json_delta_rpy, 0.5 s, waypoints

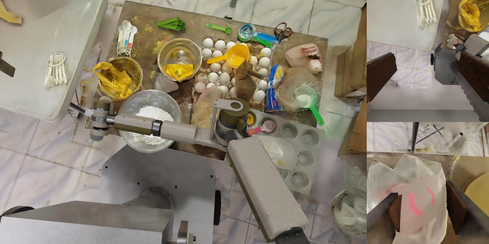R 396 215 44, 39 35 -85, 91 -26 32, 39. L 406 385 406, -3 0 -100, 2 -100 -1, 84. Camera 175 -174 1041, 20 5 -98, 9 -100 -4

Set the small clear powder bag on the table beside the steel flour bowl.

{"right": {"position": {"x": 0.2, "y": 0.0, "z": -7.4}, "rotation": {"roll": 0.0, "pitch": 0.4, "yaw": 0.0}, "grip": 0.74}, "left": {"position": {"x": 1.1, "y": 0.1, "z": 2.0}, "rotation": {"roll": -0.1, "pitch": 0.1, "yaw": 0.0}}}
